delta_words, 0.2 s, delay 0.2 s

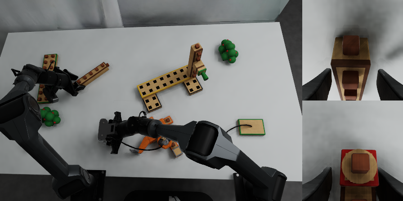R -246 856 194, -69 73 1, 2 1 100, 52. L -392 840 432, 39 87 32, -63 -1 78, 55. Camera 869, -7 93 37, 100 8 0

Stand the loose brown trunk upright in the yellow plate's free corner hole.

R left 4 up 8 away 2 tipaway 1 tipleft 1 open 1 L right 7 down 11 away 1 tipaway 0 close 2
